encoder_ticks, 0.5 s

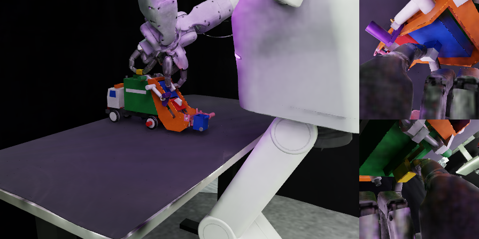R joints 105 -25 -30 79 -55 -5 -12, 553 12 195, -3 51 -86, -100 -4 1, 23, tips -39 -79 198, -35 -110 197, -18 -75 99, 1 -78 91, 19 -87 80. L joints 124 -19 -52 97 -123 -15 12, 421 8 150, 34 2 -94, 4 -100 -1, 10, tips -39 86 193, -38 104 193, -17 75 101, 3 76 93, 21 82 84. Camera -227 922 338, 54 -80 -26, -83 -56 0
3245,1762,1712,2943,1419,1996,1908,23,-39,-79,198,-35,-110,197,-18,-75,99,1,-78,91,19,-87,80,3458,1836,1460,3156,646,1881,2180,10,-39,86,193,-38,104,193,-17,75,101,3,76,93,21,82,84

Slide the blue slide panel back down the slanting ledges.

3245,1762,1712,2943,1419,1996,1908,0,-39,-79,198,-35,-109,197,-18,-75,99,1,-78,91,19,-87,80,3446,1837,1452,3174,631,1889,2148,0,-39,86,193,-38,103,193,-17,75,101,3,76,93,21,82,84
